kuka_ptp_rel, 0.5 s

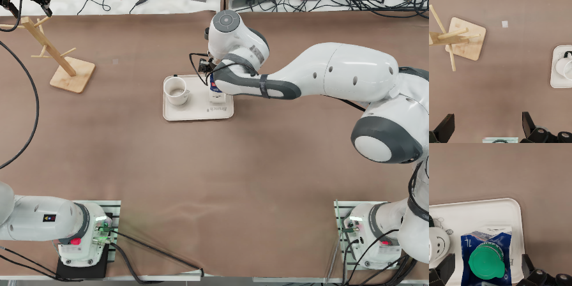R joints 44 39 4 -81 -11 130 57, 536 27 172, 17 7 -98, -5 -100 -8, 85. L joints -1 8 5 -82 -1 83 2, 557 558 453, -14 -1 -99, 5 -100 0, 85. Camera -38 29 1052, 32 1 -95, 0 -100 -1

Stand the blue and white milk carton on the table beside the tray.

R: PTP_REL {A1 -0.01, A2 0.37, A3 -0.01, A4 0.16, A5 0.01, A6 0.19, A7 -0.16}
R: GRIP(81.5)
